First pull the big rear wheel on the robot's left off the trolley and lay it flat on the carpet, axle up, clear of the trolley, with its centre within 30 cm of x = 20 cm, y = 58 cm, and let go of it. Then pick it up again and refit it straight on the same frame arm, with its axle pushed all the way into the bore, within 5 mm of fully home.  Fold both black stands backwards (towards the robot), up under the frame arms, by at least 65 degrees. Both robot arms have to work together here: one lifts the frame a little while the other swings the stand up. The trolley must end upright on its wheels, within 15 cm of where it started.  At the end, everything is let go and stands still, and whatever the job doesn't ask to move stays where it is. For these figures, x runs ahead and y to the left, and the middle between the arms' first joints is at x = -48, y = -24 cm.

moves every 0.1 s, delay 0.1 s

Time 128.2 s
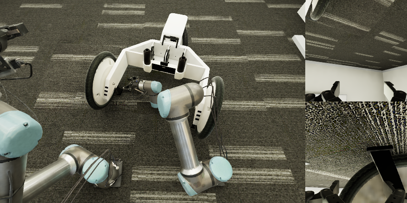C560 R446746437420543542453500412080 L384580363464541584409504458080

L489491486506498497500
L494496493503499498500
L497498496
L498499498
hold
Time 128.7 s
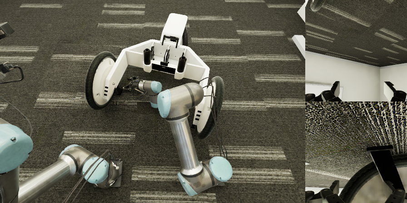C560 R446746437420543542453500412080 L380577358463537585411510456080

hold
hold
hold
hold
hold
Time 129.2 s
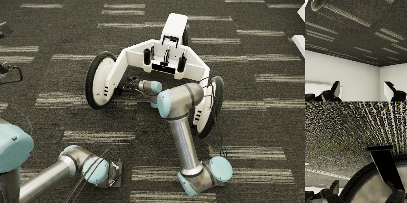C560 R446746437420543542453500412080 L380576357463537585411511456080

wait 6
L508511512497500501500
L531544542488500505500
L564596580476500511500
L560591575477500511500
L548574558482501509500
L569614570474501516500
